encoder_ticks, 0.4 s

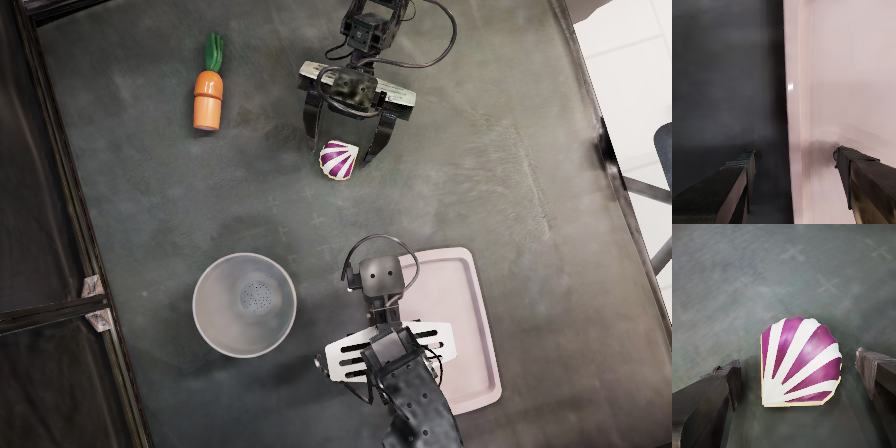R joints 11 14 57 59 -40 -19, 55 -104 14, 43 65 -62, 83 -55 0, 65. L joints 13 9 36 1 45 17, 75 164 16, 0 0 -100, -99 10 0, 46. Camera 98 30 745, -1 -5 -100, -96 29 0
2176,2211,2702,2716,1588,1837,65,2197,2150,2453,2060,2560,2242,46

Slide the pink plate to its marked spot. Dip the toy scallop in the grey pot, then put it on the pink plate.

2171,2212,2705,2710,1594,1837,56,2200,2153,2456,2058,2560,2242,37
